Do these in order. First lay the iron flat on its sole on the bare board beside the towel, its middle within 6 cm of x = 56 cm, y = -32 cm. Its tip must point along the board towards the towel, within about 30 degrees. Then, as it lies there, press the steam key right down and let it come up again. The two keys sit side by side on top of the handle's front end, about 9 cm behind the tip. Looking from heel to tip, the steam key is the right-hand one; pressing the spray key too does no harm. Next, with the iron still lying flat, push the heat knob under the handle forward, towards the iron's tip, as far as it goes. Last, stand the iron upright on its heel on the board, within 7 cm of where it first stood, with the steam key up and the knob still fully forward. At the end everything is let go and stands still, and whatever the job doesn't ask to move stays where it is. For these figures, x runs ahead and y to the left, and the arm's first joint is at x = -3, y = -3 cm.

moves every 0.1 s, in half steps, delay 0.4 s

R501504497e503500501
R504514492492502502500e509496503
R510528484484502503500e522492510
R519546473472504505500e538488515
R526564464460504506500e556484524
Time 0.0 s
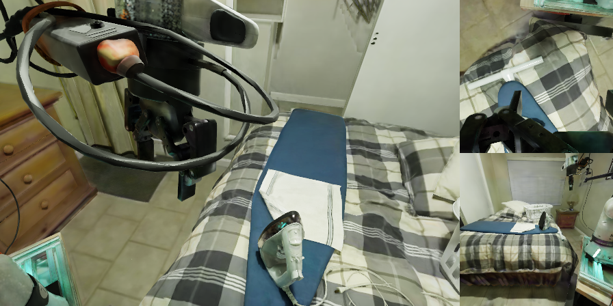C536 R479554305488598486427501569089e376494276

R535578457450504508500e573482531
R543588451441504506500e587480542
R549592444434500504500e596482551
R555592441427496500500e604486561
R560590439422490498500e609490572
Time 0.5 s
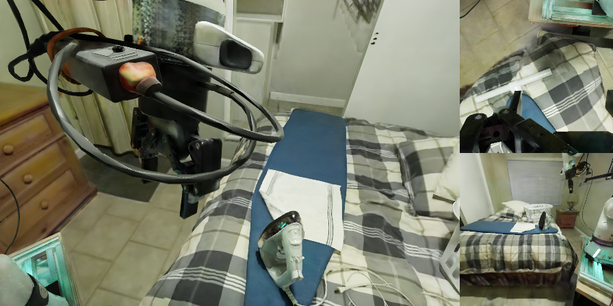C536 R480560301485595474428508569089e380493278

R567584441416484493500e611496584
R573576447412476488500e613504596
R581570457411468484500e612514609
R590564471412458482500e609524618
R595560489414448481500e603536627
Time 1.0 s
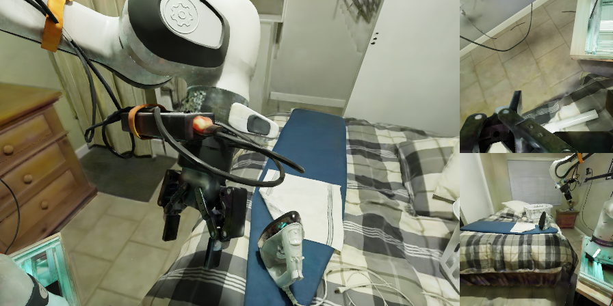C536 R487575291483578440427531561089e394490285

R599558508418438480500e597546633
R601558529422428481500e585558641
R598562551427420481500e572568645
R593570567434416485500e559578647
R582580581443412491500e548588644
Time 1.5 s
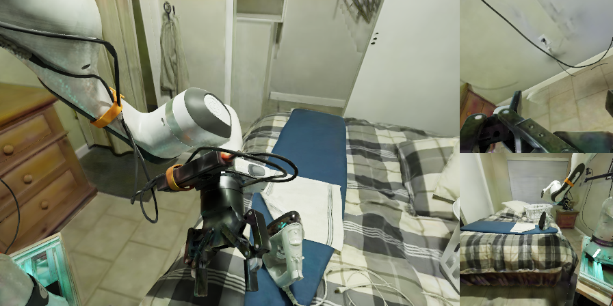C536 R502589283509529405422562511089e414493306

R571592591451410497500e534596640
R556602597457408503500e522602634
R540612599463410508500e509606627
R522618594467414515500e500608620
R506624586473418519500e491608610
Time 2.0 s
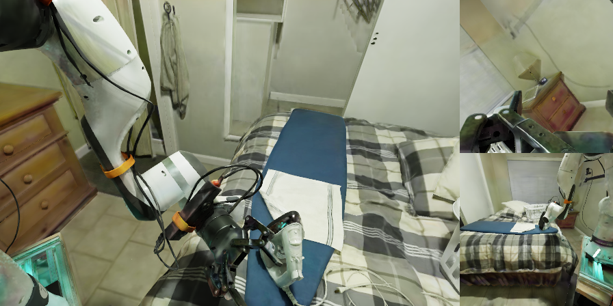C536 R518601293558486420439559447089e426505330

R494624573476426524500e485606599
R483620560479432528500e479602586
R477612547481442527500e476596575
R473602534484450528500e475588565
R474590523487458525500e473578553
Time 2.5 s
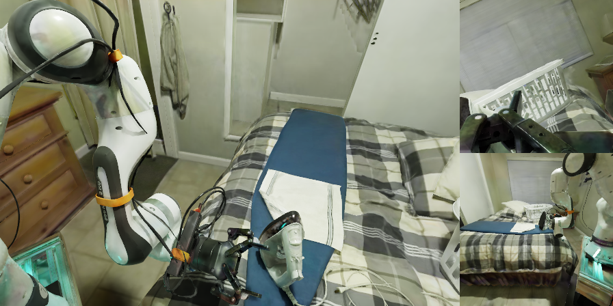C536 R523622311592479467477539411089e428522351

R475574514489466525500e476564543
R480558509492474519500e479550532
R487538504496482514500e484534522
R492520502499490509500e487518512
R498510501500494506500
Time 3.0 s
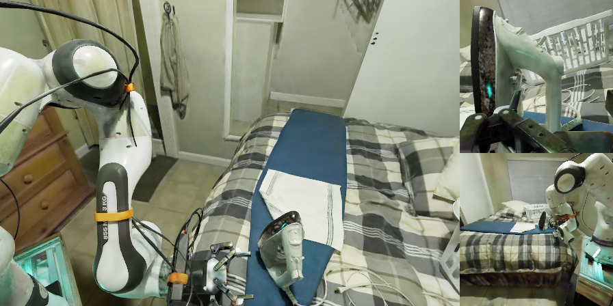C536 R519641319600494502503526404089e425537363

hold
hold
hold
hold
hold
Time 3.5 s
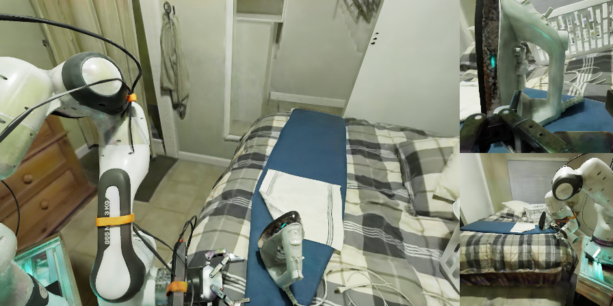C536 R516647320599500511511523403089e423543366

hold
hold
hold
hold
hold
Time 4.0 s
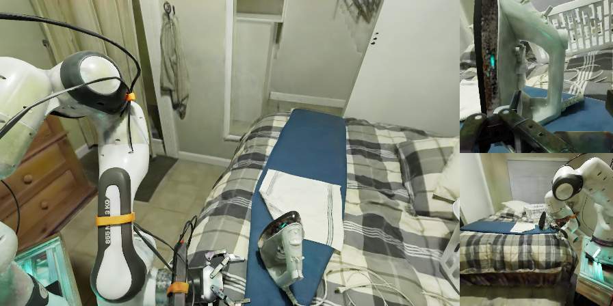C536 R517648320599502512511524403089e423543366

R522500497502502499487
R545500496502502499487
R573502498502502499476
R594504499501502497487
R601508501501504497485
R599510502499504498495
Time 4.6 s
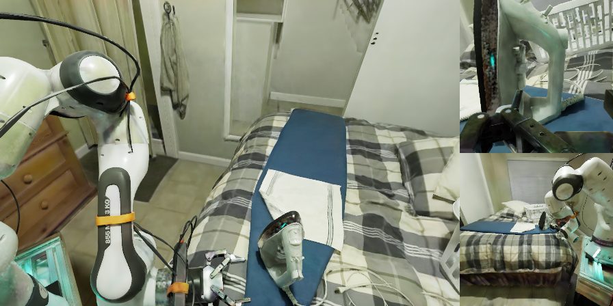C536 R517648320599502512511524404086e423543366

R574512502
R564512505
R556512505
R554512504
R543512503
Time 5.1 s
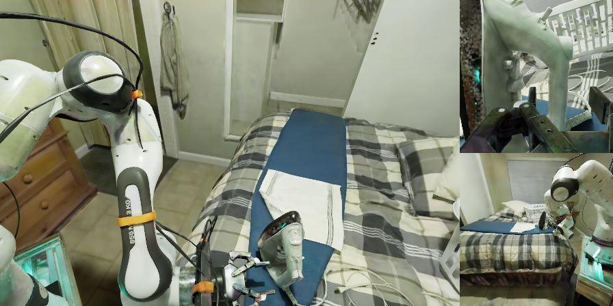C536 R531646320599502512511526404060e427544365

R540510500
R535510499
R534510500
R534510500
R530510501
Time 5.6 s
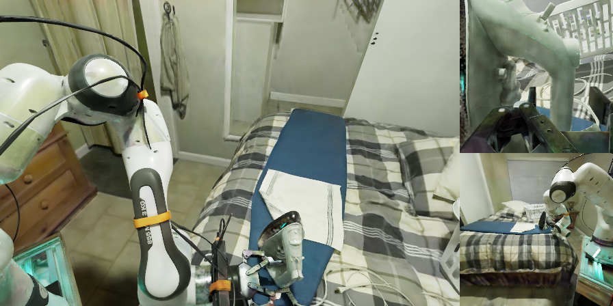C536 R539647321599502511511526404060e431545364

R523504499497502499493e506512500
R515498500497502499493e501506502
R510498499497500499495
R507500502
R505504503
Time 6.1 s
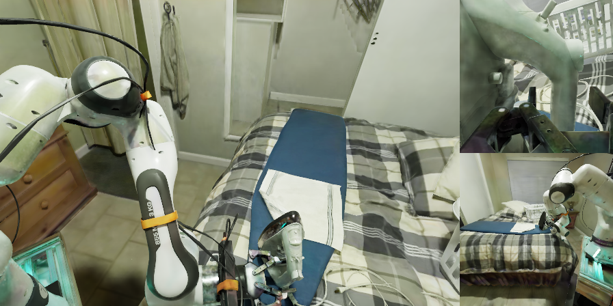C536 R543647321599502511511526404060e432546363

R503506503
R503506503
R503506503
R505504503
R505504503
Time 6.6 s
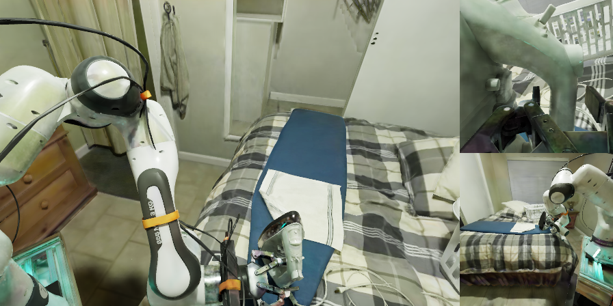C536 R544646321599501511510525404052e432547363

hold
hold
hold
hold
hold
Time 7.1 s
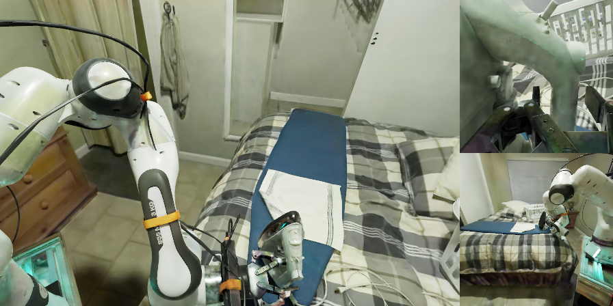C536 R544647321599501512511525404052e432547364

R499498496500502500460
R499498496500502500460
R499498498500502500460
R499498498500502500462
R499498498500502500472
R499498498500502500474
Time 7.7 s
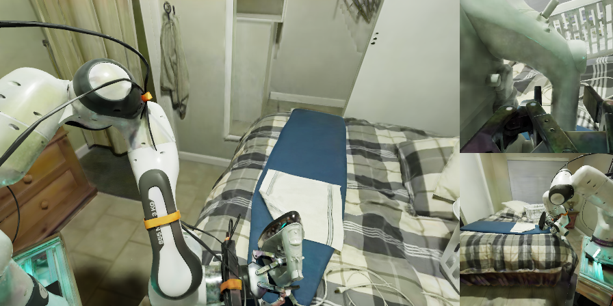C536 R545647322599501512511525404044e432548364

R499498498500502500474
R499498498500502500474
R499498496
R499498496
R499498496
R499498496
R499482496
R499466496504502501490
R499444498496504499490
R500424500486506496490
R501404504471508495490
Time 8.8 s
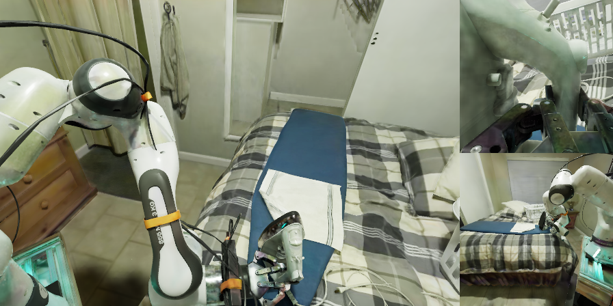C536 R545647322599502511511525404027e432547364

R503388510462510493490
R504382513459512490490e425432501
R505380517458512488490e425438501
R505388515458514486490
R507400515458514486490
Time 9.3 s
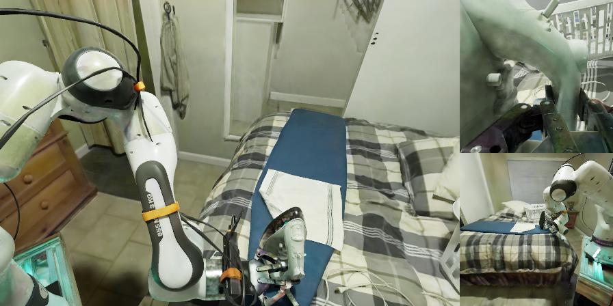C536 R545644321600506506505513401027e429542363

R508410512456514487490
R512414511456514487490
R519418513456514487490
R524420515456514487490
R526422517455514489490
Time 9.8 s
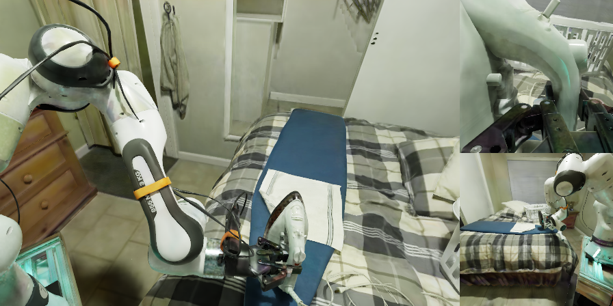C536 R545635322600508496498483401027e420536364

R529426518453512490490
R529430518453512490490
R531436517451510491490
R531442517449510491490
R533444519449510491490
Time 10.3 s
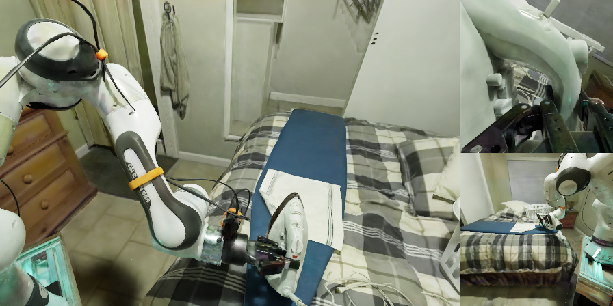C536 R543632323598509483490450414027e414534365

R533448519448510494490
R536450520448510494490
R536446520446510496490
R535442518446510496490
R535442518446508496490
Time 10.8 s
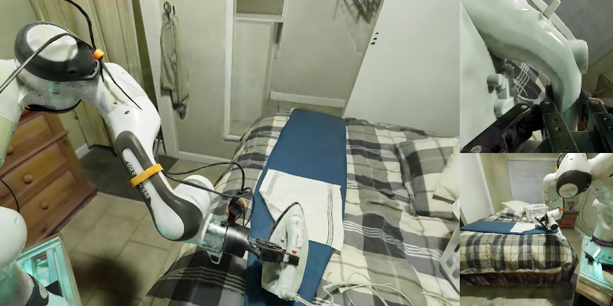C536 R543633324595510471488425435027e412537367

R533442517445508499490
R532452515446510501490
R532464515444510501490
R531474513448510502490
R531482511450510501490
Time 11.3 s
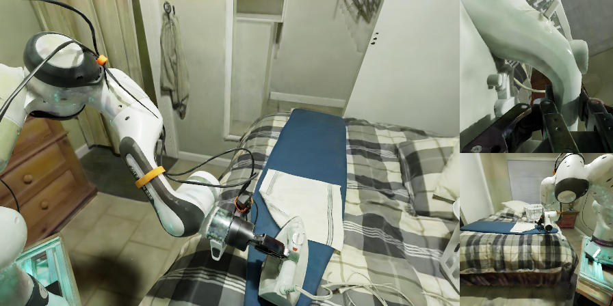C536 R544635326591510460494408462027e411541369

R531484505461506496490
R532480500471502488490
R527486493482500483490
R522494491486500483490
R520498490490500482490
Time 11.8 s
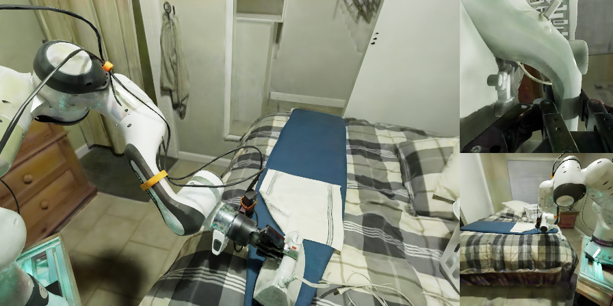C536 R545640329587510452505401488027e412545370

R518504490491500484490
R518508490493500485490
R518510490494500487490
R518512490494498489490
R518512490495498491490
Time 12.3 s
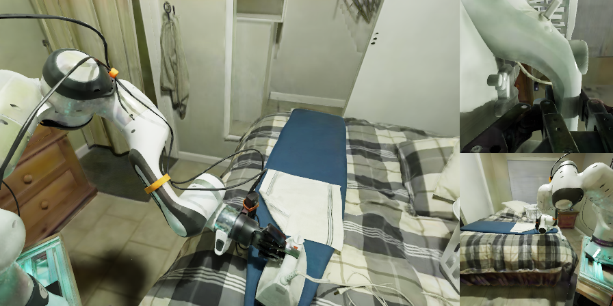C536 R546641329587506451504400495027e414548371

R516512491497498490529
R513508489497498490529
R512504490497496490529
R506496492497494490519
R499490498497492490510
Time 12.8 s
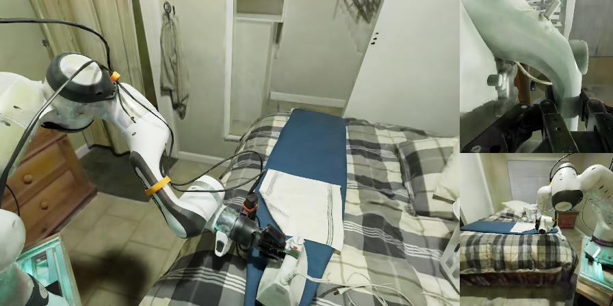C536 R546641330587504450503400497027e414550372

R495488504497490490500
R495488504495490491500
R497488503495490491500
R499486503495490491500
R501486502495490491500
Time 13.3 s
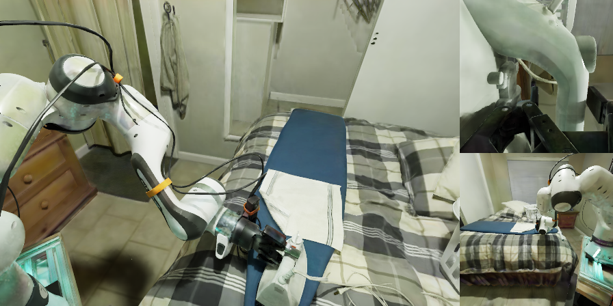C536 R547643328586504450503400496055e415551372

R501486502495490491500
R501486502495492491500
R503486501496496493500
R503488501498498494500
R503492501
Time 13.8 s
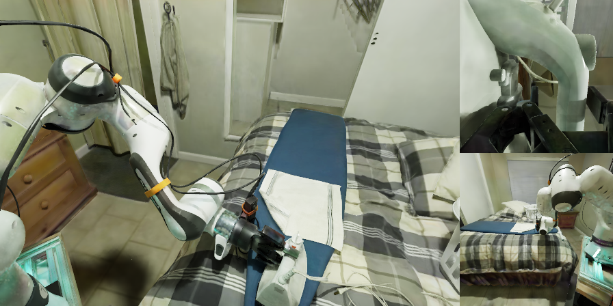C536 R546643328587504451503400496055e414551372

R502496499
hold
hold
hold
hold
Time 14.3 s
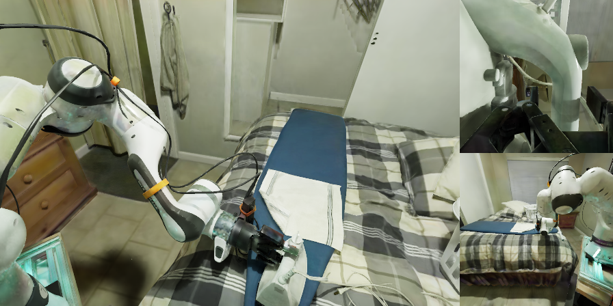C536 R546641329589500454499400498055e412553373

R488500510506506511500
R477498520512512524500
R467498527520512536509
R457496529526510548509
R458496526530508554515
R464496524531506557508
R481502531531504559506
R497504537533502557500
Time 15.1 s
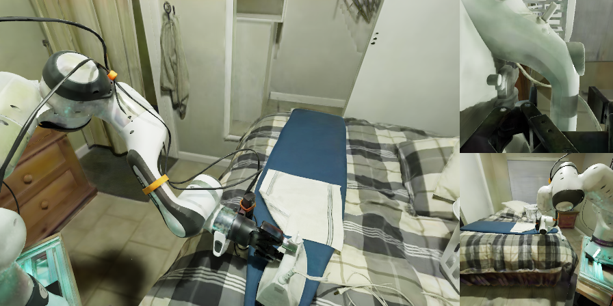C536 R545641331588505453503400496058e412549372

R503504528525502545500
R512504530521502533500
R515508535516500524500
R515516539513500521500
R515516539512498517500
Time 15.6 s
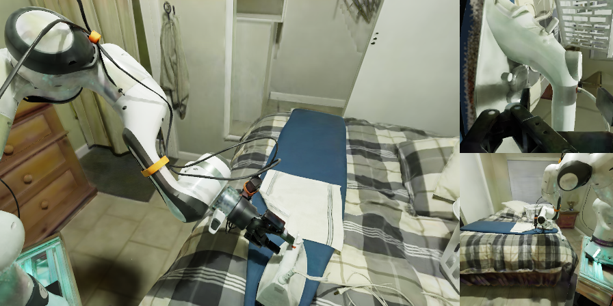C536 R542641336580540455534408479073e417529361

R513516536510498518500
R514514531509498514500
R517514526507498510500
R516514524507498508500
R513514521507498508500
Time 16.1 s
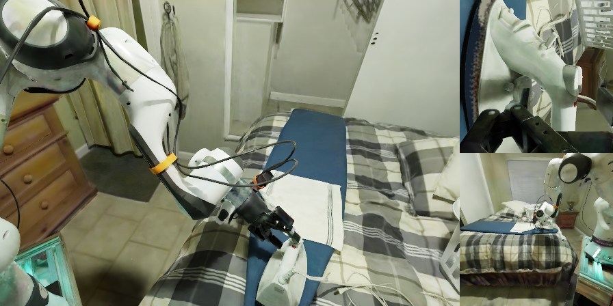C536 R545641339574552457544415472073e423523355

R510512520504498507500
R508512518504498507500
R506510519504498507500
R504510518504498507500
R504510518504498507500
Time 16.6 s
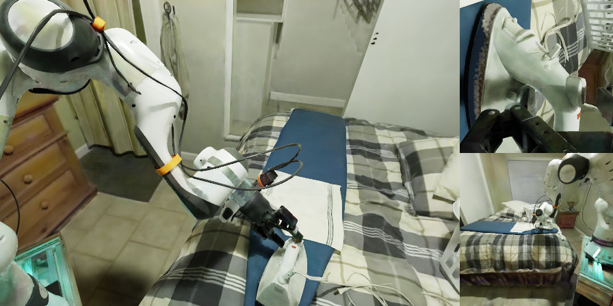C536 R547643340573554458546416471073e426523354

R504508513
R505506509
R503502503
hold
hold
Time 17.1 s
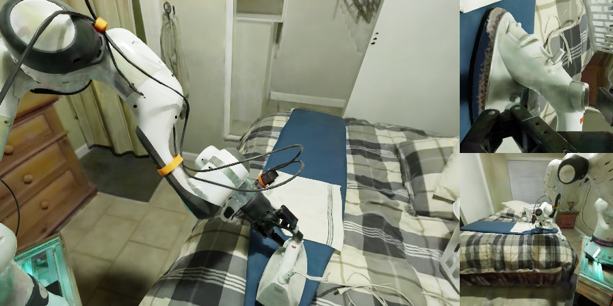C536 R547644342572556459548417470073e426524353

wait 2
R498508501
R499514503499498498500
R501518502
R502522499
R504522501
R504518501
